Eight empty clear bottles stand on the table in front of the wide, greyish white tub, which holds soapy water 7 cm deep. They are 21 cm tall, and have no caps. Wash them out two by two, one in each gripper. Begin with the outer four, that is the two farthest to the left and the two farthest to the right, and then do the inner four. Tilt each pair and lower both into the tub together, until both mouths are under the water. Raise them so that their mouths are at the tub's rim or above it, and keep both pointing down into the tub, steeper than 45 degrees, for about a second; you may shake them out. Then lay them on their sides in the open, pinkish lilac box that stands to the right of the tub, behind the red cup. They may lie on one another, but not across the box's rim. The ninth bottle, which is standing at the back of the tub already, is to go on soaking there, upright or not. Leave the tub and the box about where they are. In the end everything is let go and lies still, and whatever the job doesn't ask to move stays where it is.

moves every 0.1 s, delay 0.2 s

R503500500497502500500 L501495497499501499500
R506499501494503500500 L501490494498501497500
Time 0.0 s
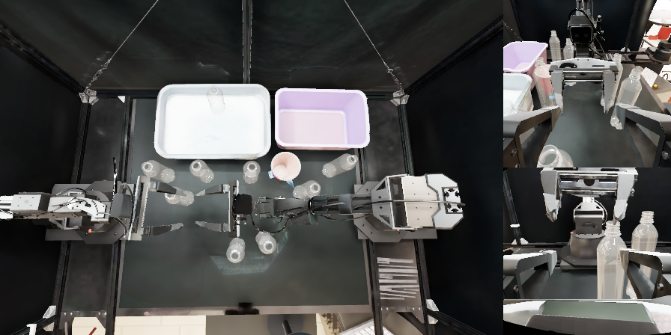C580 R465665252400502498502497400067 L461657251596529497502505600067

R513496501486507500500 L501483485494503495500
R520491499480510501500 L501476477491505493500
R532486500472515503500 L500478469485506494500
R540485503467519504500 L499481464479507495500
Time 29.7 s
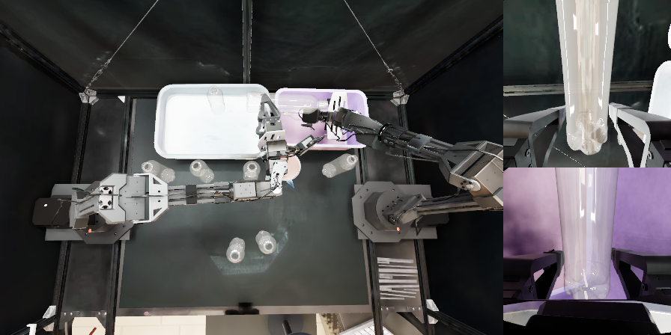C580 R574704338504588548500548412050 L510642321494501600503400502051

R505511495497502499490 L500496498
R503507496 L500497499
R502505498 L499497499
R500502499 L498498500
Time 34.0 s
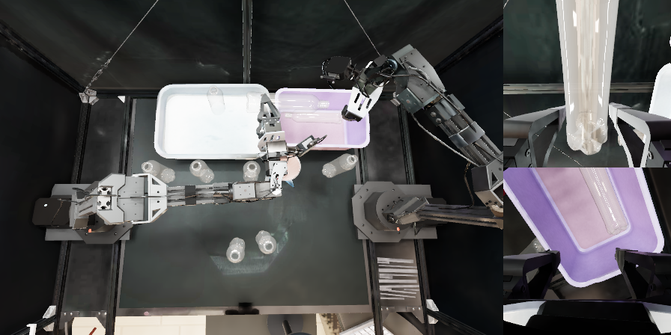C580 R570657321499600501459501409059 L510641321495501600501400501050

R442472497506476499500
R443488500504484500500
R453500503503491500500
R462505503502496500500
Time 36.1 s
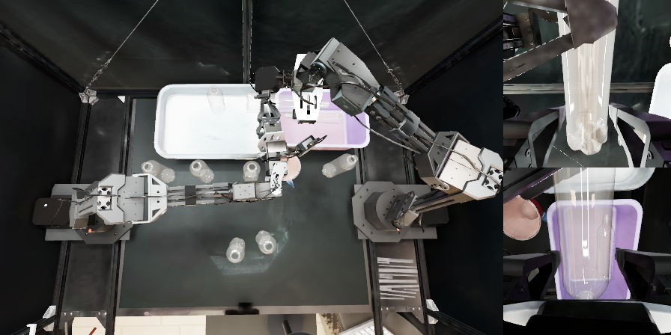C580 R533646318501600509498509400059 L510641321495501600501400501050

R500500500500500500466
R501499500500500500475
R501499501500500500476
R501500500500500500476
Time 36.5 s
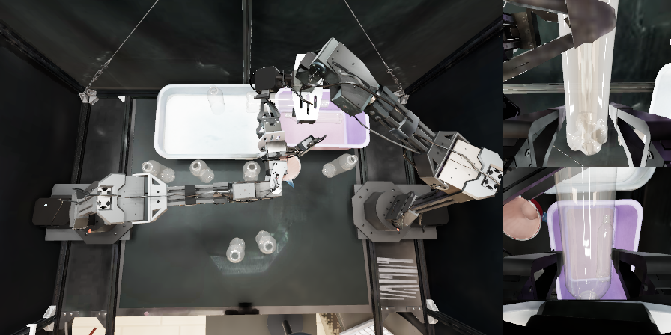C580 R533646318501600509498509400050 L510641321494501600501400501050

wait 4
L500501500500500500517
L500501500500500500517
L500500500500500500514
hold
hold
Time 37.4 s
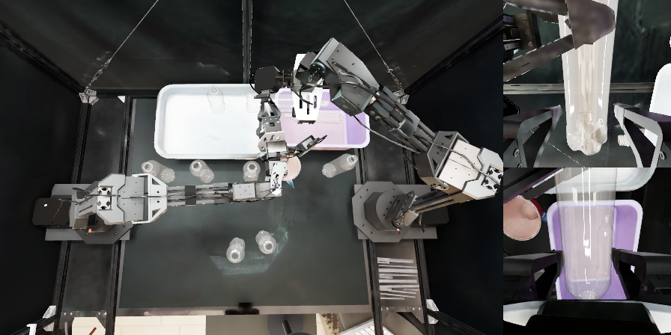C580 R533646318501600509498509400049 L510641321495501600501400501065

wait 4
R505499500 L496500501
R510499500 L492500501
R523500500 L480500501
R535502500499500500490 L470499502
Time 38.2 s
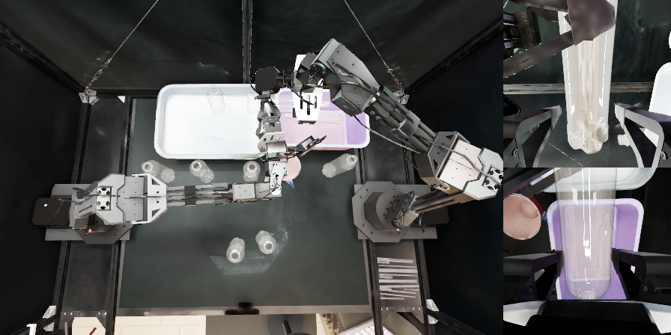C580 R534647318501600509498509400049 L510642320495501600502400501066

R544516500494499499490 L459498502
R547530500489498498490 L453497503
R547547501483497497490 L455495503
R545557500480497496490 L460494502
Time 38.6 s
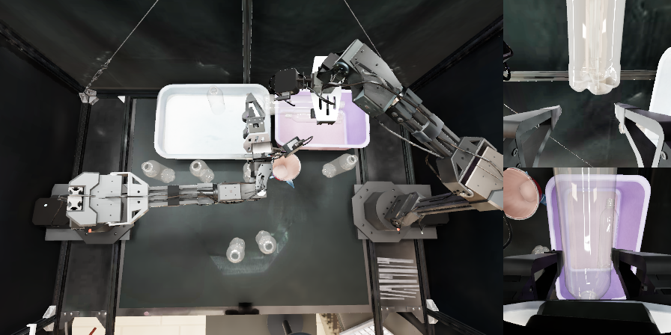C580 R546649318502600505500505400049 L499641320496501600501400501066

R542563499479498497490 L471497503
R538567497478499498490 L480499503
R526570494478502500490 L489502504
R516570490479505501490 L494504504
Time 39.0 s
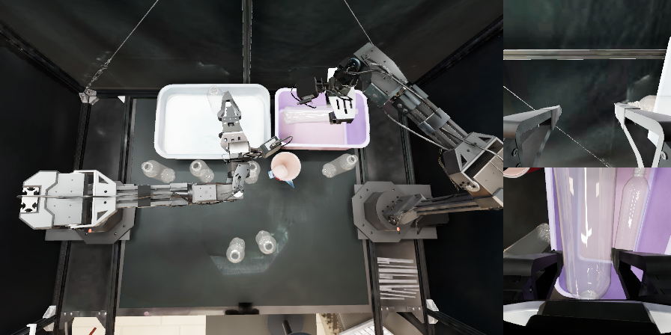C580 R560665319505599487504487401049 L488638319496501600500400501066

R505562488482506502490 L497504504
R499555487484505503490 L498504504
R497545489489503503490 L498504504
R497538492494502501490 L498504504
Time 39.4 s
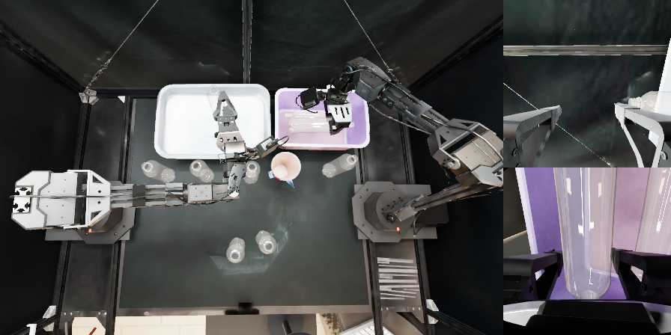C580 R567689317502593463500463407049 L486638319496501600500400501066

R499533493496501500490 L499504503
R499531493 L500504502
R499525493 L500503501
R500520494 L501503500
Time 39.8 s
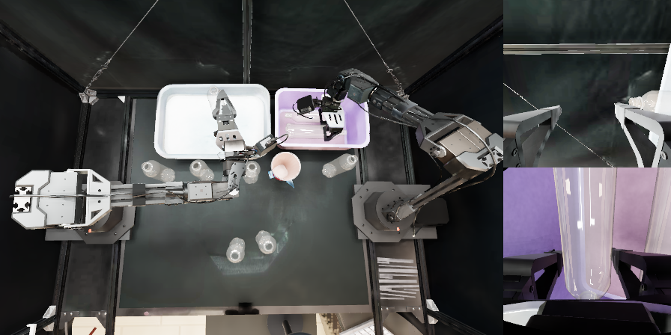C580 R567701315499591459498459409049 L485638320495501600500400501066

R500513495 L501503500
R500509495 L501503500
R500505495 L501503500
R500504495 L501503500
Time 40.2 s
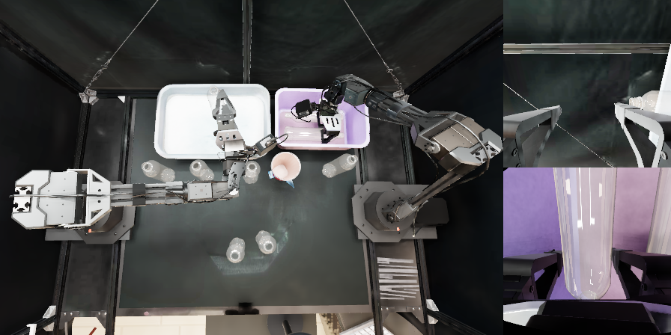C580 R567706315499591458498458409049 L485638320495501600500400501066

R500504495
R500503495
R500502497
hold
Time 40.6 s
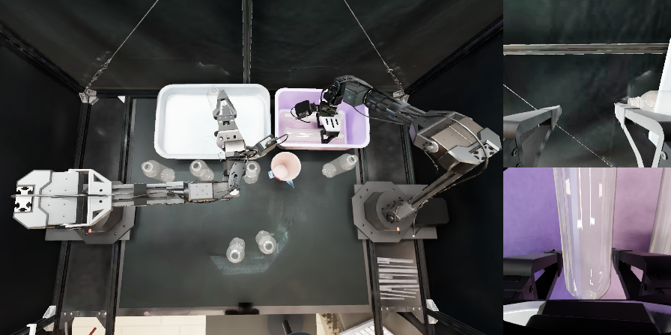C580 R567707314499590457498457410049 L485639320495501600501400501066

hold
hold
hold
R500500500500499500514
R500500500500500500510
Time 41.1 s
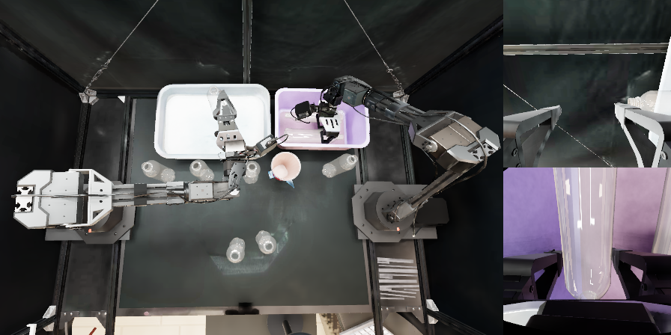C580 R567707314500590456498456410049 L485639320495501600501400501066

R499500500501500500508
hold
hold
hold
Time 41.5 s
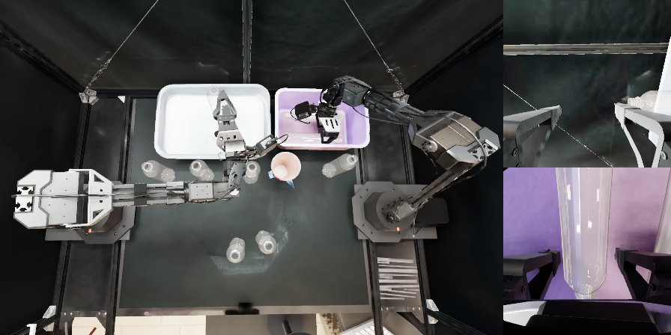C580 R567707313500590456498456410059 L485639320495501600501400501066

hold
hold
R501493502 L500502498497501497500
R501488502 L500503496494503494500
R500473504 L501508488487507486500
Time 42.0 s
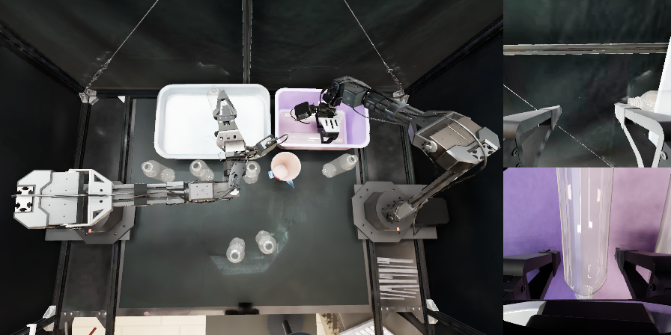C580 R567707313500590456499456410059 L485639320495501600501400501066

R499461506 L501510481480510479500
R489457512509506508500 L503513470471512471500
R480460514517511515500 L505517460465515467500
R469463519525518523500 L506518453460515465500
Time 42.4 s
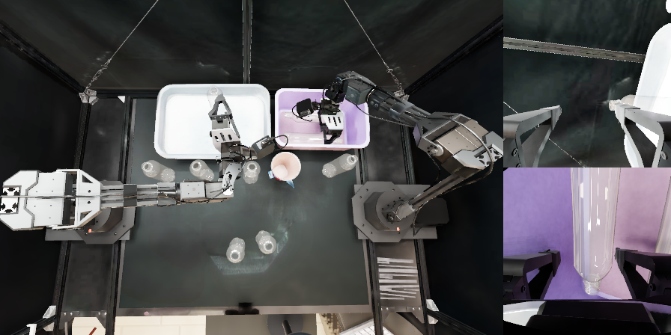C580 R567700313500590456498456410059 L486644317503518598483403518066

R464467519528523527500 L507518449458514465500
R461470515527529529500 L507516446457512466500
R459472510524532530500 L507514443456511467500
R459475501519533530500 L506511441455509468500
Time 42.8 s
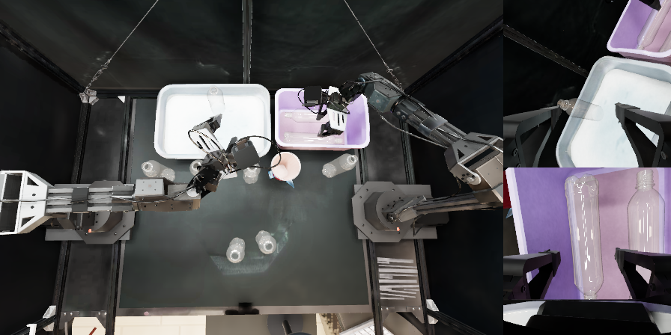C580 R556688319469594486486481403059 L488650303532552579453437562066

R461477495515533531500 L504508442454507469500
R466480489510533530500 L502506443454505469500
R470482486507533529500 L501504445454502469500
R475485484505531526500 L500504449457499470500
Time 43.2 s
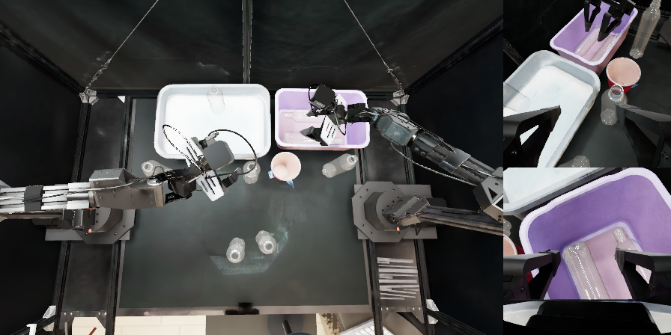C580 R543679318440576524454492412059 L490654283563566541447498585066

R480486483503530523500 L497504454460497471500
R487488482502529520500 L495507463469493473500
R492491481502528517500 L492511472474489475500
R498493479503529514500 L493512479486490480500
